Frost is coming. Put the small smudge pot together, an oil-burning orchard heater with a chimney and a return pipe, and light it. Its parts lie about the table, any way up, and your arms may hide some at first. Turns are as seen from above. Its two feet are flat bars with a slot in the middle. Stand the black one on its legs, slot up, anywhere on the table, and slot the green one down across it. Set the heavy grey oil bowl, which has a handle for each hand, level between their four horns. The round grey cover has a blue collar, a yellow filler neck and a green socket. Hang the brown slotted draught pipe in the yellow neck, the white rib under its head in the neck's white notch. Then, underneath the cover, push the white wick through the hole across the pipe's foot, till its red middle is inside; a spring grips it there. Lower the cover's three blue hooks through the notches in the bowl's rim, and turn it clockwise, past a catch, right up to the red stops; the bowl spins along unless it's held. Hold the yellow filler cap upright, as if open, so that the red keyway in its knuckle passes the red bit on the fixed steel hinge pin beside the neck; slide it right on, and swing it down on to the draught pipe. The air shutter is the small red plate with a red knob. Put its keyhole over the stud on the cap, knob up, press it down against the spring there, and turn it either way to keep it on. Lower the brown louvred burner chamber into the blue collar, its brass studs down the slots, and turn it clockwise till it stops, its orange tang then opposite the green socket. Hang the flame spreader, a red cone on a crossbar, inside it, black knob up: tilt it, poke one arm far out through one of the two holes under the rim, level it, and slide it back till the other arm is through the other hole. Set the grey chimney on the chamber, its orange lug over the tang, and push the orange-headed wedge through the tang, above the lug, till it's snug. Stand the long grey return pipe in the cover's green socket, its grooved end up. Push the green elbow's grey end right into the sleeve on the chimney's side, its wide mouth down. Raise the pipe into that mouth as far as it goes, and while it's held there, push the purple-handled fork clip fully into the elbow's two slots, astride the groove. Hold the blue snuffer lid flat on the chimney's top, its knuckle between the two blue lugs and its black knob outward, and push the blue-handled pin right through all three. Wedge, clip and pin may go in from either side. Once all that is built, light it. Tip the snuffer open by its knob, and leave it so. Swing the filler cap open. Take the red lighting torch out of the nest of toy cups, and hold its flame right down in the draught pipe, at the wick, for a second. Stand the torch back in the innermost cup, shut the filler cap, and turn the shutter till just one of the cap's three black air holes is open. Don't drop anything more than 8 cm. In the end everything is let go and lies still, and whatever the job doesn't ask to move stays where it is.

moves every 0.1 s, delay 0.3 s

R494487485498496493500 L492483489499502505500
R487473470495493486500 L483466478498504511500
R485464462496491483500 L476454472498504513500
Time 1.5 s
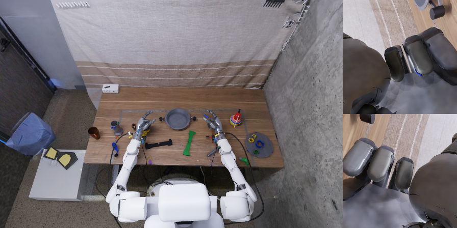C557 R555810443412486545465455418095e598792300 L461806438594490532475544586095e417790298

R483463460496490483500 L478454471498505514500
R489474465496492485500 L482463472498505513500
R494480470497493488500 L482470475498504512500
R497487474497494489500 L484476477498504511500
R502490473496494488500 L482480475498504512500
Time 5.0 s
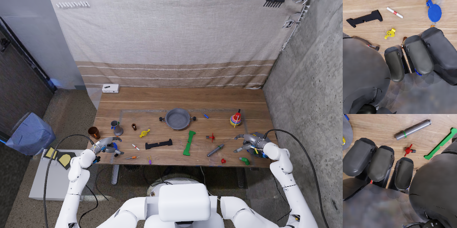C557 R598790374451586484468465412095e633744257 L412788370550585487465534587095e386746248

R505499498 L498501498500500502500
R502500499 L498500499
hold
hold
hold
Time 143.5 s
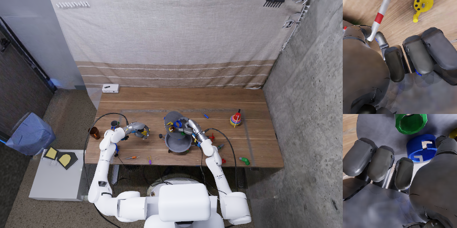C557 R506797418410539520477498403051e577802287 L450815408539589475510522597007e400776300

R499498500 L512486509491490486496
L513485509492490486496
L513486508491490486496
L513487507491491486496e506506499
L513487506491491486496e506506498
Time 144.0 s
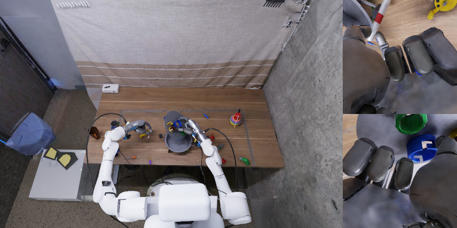C557 R506796418410539520478498403051e577802287 L456808412565571472501536593007e404780301

L513488507491490487496
L514488506491490486496
L514487507491491486496
L513487507491491486496
L513486507491490486496
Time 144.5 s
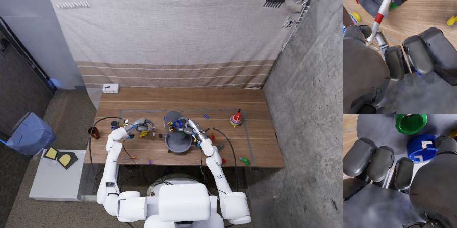C557 R505796418410539520478499403051e577802287 L462802415584547475497551586007e409784300

L513486507491490486496
L513487506491491485496
L508492504495495491496
L507493504496495493496
L507491505495493492496
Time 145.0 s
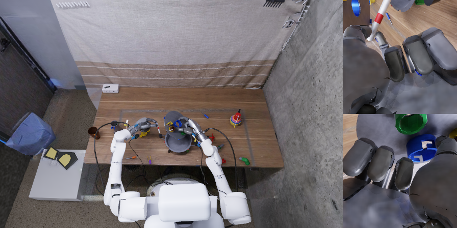C557 R505796418410539520478499403051e577802287 L469796419597521485498565576007e416789300

L509491503495494491496
L505495502497497495496
L503496502497497496496
L504495503497496495496
L506493503497496494496
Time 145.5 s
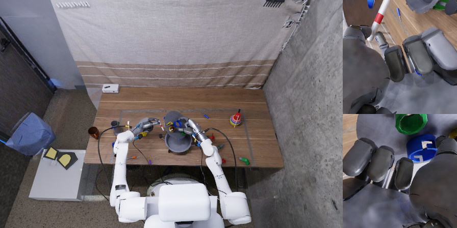C557 R505796418410539520478499403051e577802287 L472792420600506493501571570007e422792299

L505495503496497494496
L505495503497497494496
L503495503498497496496
L502496501
hold
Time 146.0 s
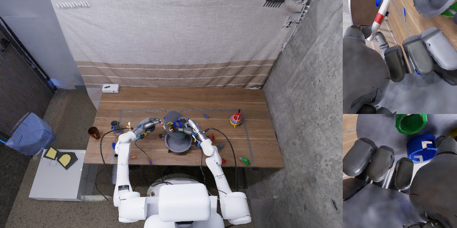C557 R505796418410539520478499403051e577802287 L475790422600496499503575566007e427794299

hold
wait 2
L502503499502502497496
L504505497504503495496
L503507497502502496496
L503506497
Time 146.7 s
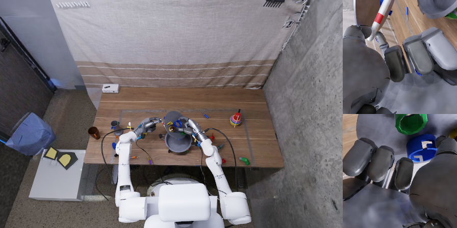C557 R505796418410539520478499403051e577802287 L475789422600493500505575566007e429795299

L503504496
L504504496
L504503496
L504503496
L505504495
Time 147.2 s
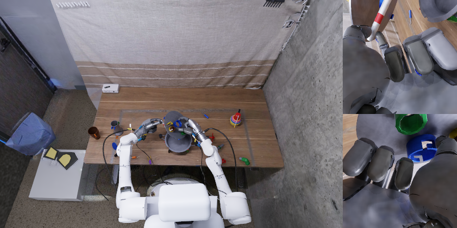C557 R505796418410539520478499403051e577802287 L477791421599489498510573568007e430796297

L504503497
L502502499
hold
hold
L503503497
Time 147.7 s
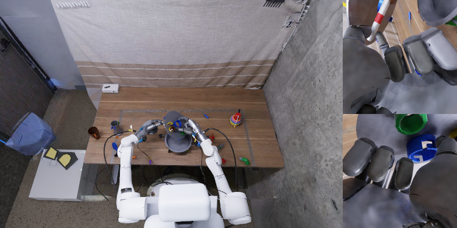C557 R505796418410539520478499403051e577802287 L478792419599489498510573568007e431797295

L506505494
L507506493
L507507492
L507507492
L507507492
L507506493
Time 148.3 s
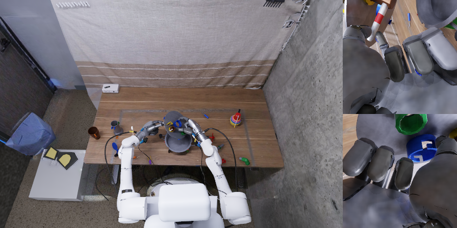C557 R505796418410539520478498403051e577802287 L480793417599489498510573568007e431797293

L506506494
L505505495
L505504495
L505504495
L506505495
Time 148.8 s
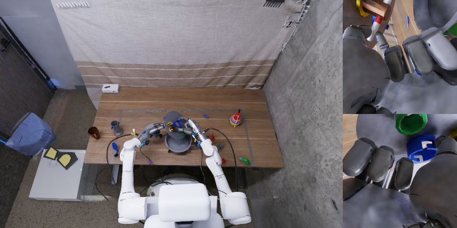C557 R505796418410539520478498403051e577802287 L482796414599489498510573568007e433798290

L504503496
L502502498
hold
hold
L501500500500500500524
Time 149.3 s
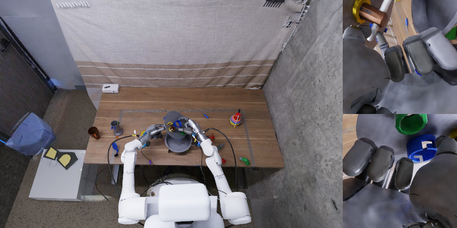C557 R505796418410539520478499403051e577802287 L484797413599489498510573568007e434799288

L501501500500500500524
L501501499500500500514
hold
hold
hold
hold
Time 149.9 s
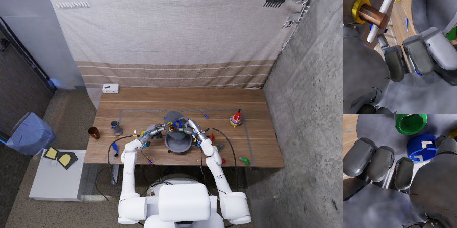C557 R505796418410539520478499403051e577802287 L484797412599489498510573568025e433799288

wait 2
L486502501
L471504502500500501500
L467511503505499508512
L474514503510499513512
R501503497501493495490 L485517499511500515511
R501506494502487491490 L492520498511501516507
R504508496503485489490 L496520497512501516509
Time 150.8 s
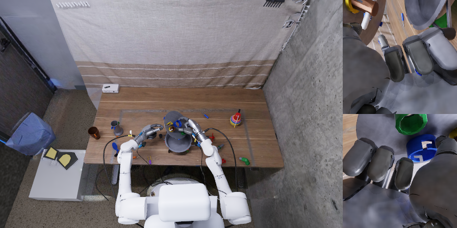C557 R505796418410539520478499403051e578801288 L475800413600496498504570572033e429798287

R504508496503485489490 L496520498511501515507
R504509496503485488490 L495520497511500515500
R502509496503485489490 L495520498511500515500
R502508496503484489490 L496520497511501515500
R502509495503484489490 L495520497511501516500
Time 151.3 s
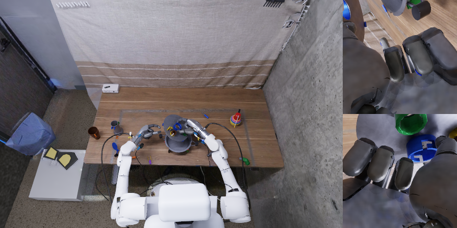C557 R506799414415552501502504400051e587798297 L471808413597525500487551585047e425797283

R503509496503485489490 L495520497511500516500
R502509496502485489490 L495520497511500515500
R502509496502485489490 L496520497511501515500
R502507497502486490490 L495519497510501515500
R502505499501491493490 L497513497506500509500
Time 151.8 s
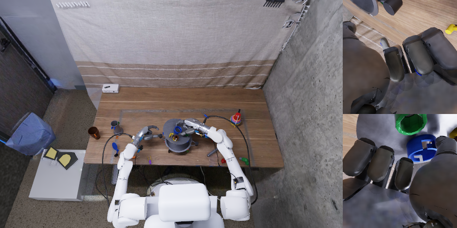C557 R506803410429568481532507405051e593790311 L468816412585551509475526593047e421795279

R502504499501493495490 L498511498505500507500
R501506497501492495490 L497511499506500508500
R502506498501493494490 L497511498505501507500
R502504499501494495490 L498510498504501507500
R502502500500496497490 L498507499503500504500
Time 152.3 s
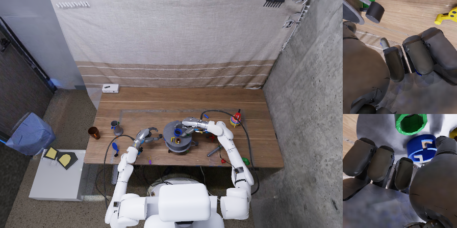C557 R506806408444578471551505414051e594783323 L467823412573566518471506596047e419795276

R502504499500495496490 L499503499
R501506497501491494490 L499502499
R500506497502490493490
R500502500501494496490
hold
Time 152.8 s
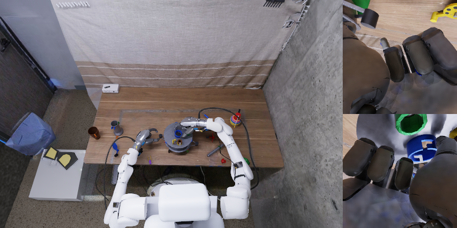C557 R507808407455583467561502421051e593779329 L466825411568570521472499596047e419794276

hold
hold
hold
hold
hold
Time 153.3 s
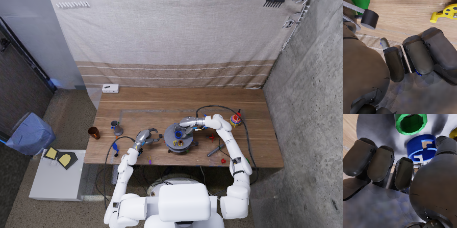C557 R507809406462586465567500426051e591776333 L466826411568570521472499596047e419794276

hold
R500508500 L504506502
R500515501501501500490 L508512503
R501519500 L511512503499500500493
R501517499 L510507503500500500493
R500514499 L507504504
R500511499 L506503503
R500509499 L505502502
R500509499 L505502502
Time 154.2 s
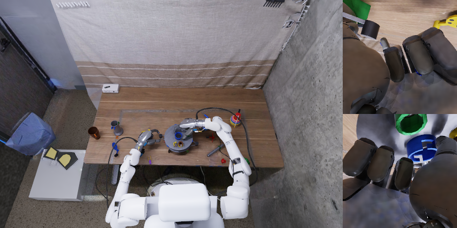C557 R507816407461586466566500425051e590777333 L469831412568571520472499596043e420795277

R500507499 L504502502
R500507499 L503500502500500499488
R500508500 L502498502500500499488
R500505500 L501498502
L501498501500500500471
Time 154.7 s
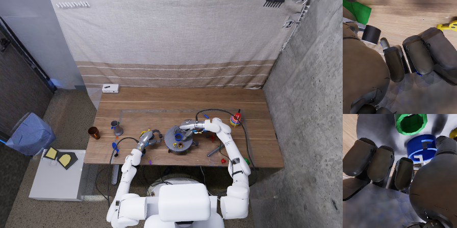C557 R507820406461586466566500425051e589777333 L471833412568571520471499596039e421795278

L501498501500500500470
L501499501500500500480
L501499500500500499480
L501499500500500500480
hold
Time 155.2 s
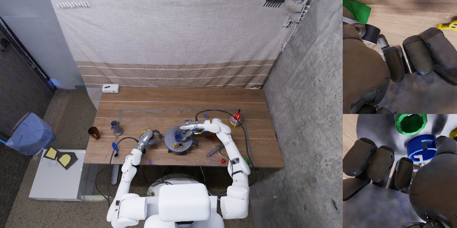C557 R507821406462586466566500425051e589777333 L471832413568571520471500596023e421796278

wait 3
R500503500
R499505499
R500506499499499500490
R500506498
R500505499
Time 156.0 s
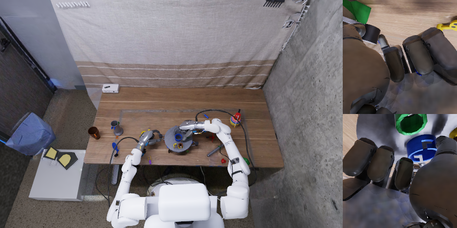C557 R507822407462586467566501425051e589777334 L471832413568571520471500596023e422796278

R500504499499501500490
R500503500499502500490
R499503500500503500490
R500503500500501500490
R501503501499499500490
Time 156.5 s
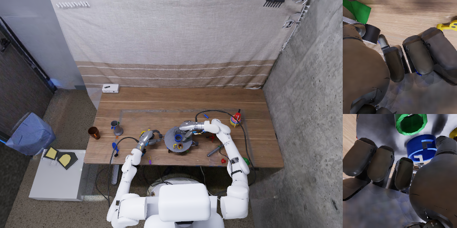C557 R507823406461586466567500425051e588777334 L471832413568571520471500596023e422796278

R502503502
R501502501499498500490
R501502500500499500490
R502502500500501500490
R501502498499503500490
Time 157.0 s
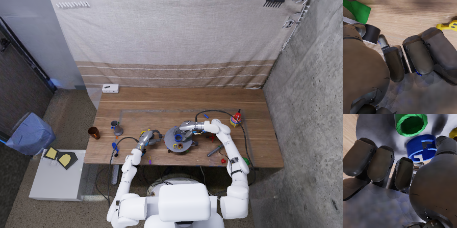C557 R507824407461586466567500426051e588777334 L470832413567571521471500596023e422796278

R501502498499503500490
R500501498
R500501499500499500490
R500502499
R500503499
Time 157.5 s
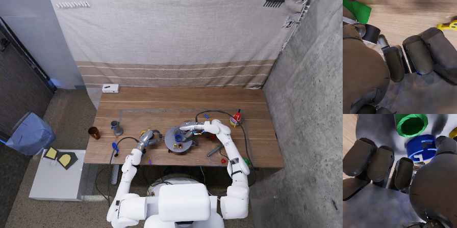C557 R507824407461585466565500424051e588777334 L471832413568571520471500596023e422796278

R500504499
R500505499
R500505500
R500504499
R500504499
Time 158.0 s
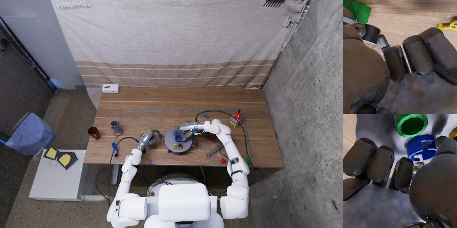C557 R507824406461586466566501425051e588777334 L471832413568571520471500596023e422796278

R500504499
R500504498
R500504498
R500503499
R500503499
R500503498
R500503498
R500503499
R500503499
R500503499
R500500499499498499490
R501496500499496499490
R502497500500498499490
R502499499501501500490
R500499498501502501490
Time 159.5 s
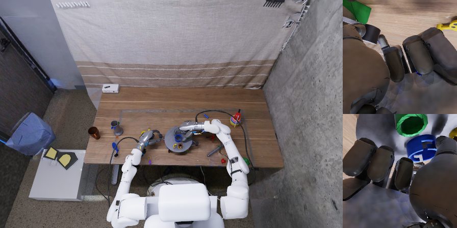C557 R507824407462585465567500426051e588776335 L471832413568571520471500596023e422796278

R500500498500502501490
R499500499
R499499498500499500490
R498499499500497500490
R497500500500496500490
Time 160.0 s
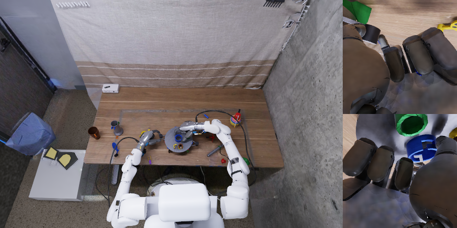C557 R507824406461586466566500425051e588777334 L471832413568571520472500596023e422796278

R497499501500499500490
R498499500
R499499500501502501490
R500499500
R501499500
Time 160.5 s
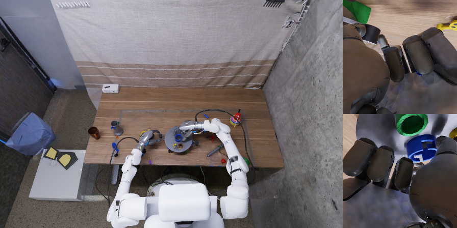C557 R507824407462586465567499426051e587775336 L471832413568571520471500596023e422796278

R502499500500499500490
R502499499500498500490
R502499499500497500490
R501499499500499500490
R500499499500501500490
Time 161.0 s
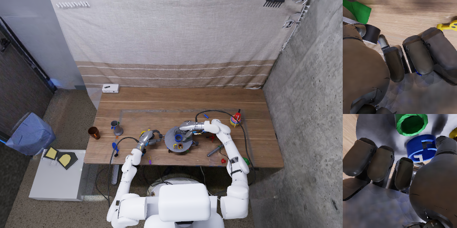C557 R507824407462586466567500426051e588776335 L471832413568571520471500596023e422796278

R499499499
R499499500
R500500500
R500501500
R500501500
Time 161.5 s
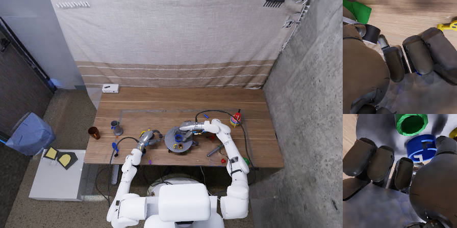C557 R507824406462586465567500426051e588776335 L471832413568571520471500596023e422796278

R500502500
hold
hold
hold
hold
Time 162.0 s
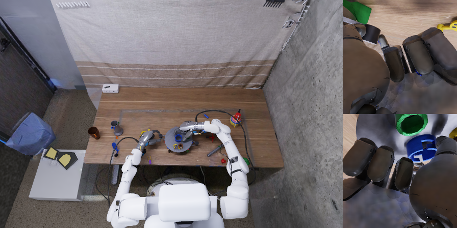C557 R507824407461586466567500426051e587776335 L471832413568571520471500596023e422796278

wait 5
R501500499
R501500499500501500490
R501500500500502500490
hold
hold
hold
hold
R501500499
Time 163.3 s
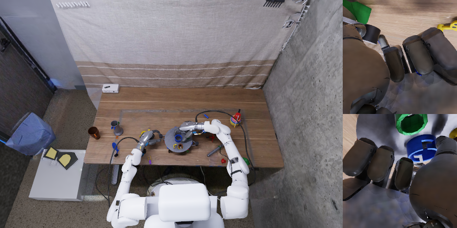C557 R507825406461586466566500425051e588777334 L471832413568571520471500596022e422796278

R502500499
R502500500500501500490
R501500500500502500490
hold
hold
hold
